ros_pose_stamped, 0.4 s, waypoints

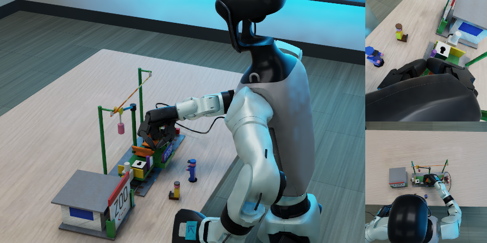R 291 -17 83, -20 71 -67, 89 42 18, 0, tips -9 80 121, -7 86 120, -47 42 56. L 60 184 59, -6 -82 -57, 100 -7 -1, 0, tips 8 76 122, 7 83 124, 46 40 54. Camera -291 1056 861, 37 -79 -50, -91 -42 0
right_pose: {position: {x: 0.2908, y: -0.0171, z: 0.0830}, orientation: {x: -0.459, y: -0.792, z: -0.283, w: 0.288}}
right_gripper: {position: 0.0000}
right_thumb: {thumb_x: -0.0087, thumb_y: 0.0798, thumb_z: 0.1214}
right_index: {index_x: -0.0070, index_y: 0.0863, index_z: 0.1196}
right_middle: {middle_x: -0.0469, middle_y: 0.0424, middle_z: 0.0556}
left_pose: {position: {x: 0.0599, y: 0.1840, z: 0.0590}, orientation: {x: 0.646, y: 0.606, z: -0.340, w: 0.315}}
left_gripper: {position: 0.0000}
left_thumb: {thumb_x: 0.0082, thumb_y: 0.0765, thumb_z: 0.1223}
left_index: {index_x: 0.0073, index_y: 0.0828, index_z: 0.1242}
left_middle: {middle_x: 0.0457, middle_y: 0.0395, middle_z: 0.0543}

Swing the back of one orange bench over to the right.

right_pose: {position: {x: 0.2914, y: -0.0216, z: 0.0818}, orientation: {x: -0.460, y: -0.790, z: -0.284, w: 0.288}}
left_pose: {position: {x: 0.0600, y: 0.1842, z: 0.0590}, orientation: {x: 0.646, y: 0.606, z: -0.341, w: 0.315}}
left_index: {index_x: 0.0074, index_y: 0.0830, index_z: 0.1243}
left_middle: {middle_x: 0.0457, middle_y: 0.0395, middle_z: 0.0542}
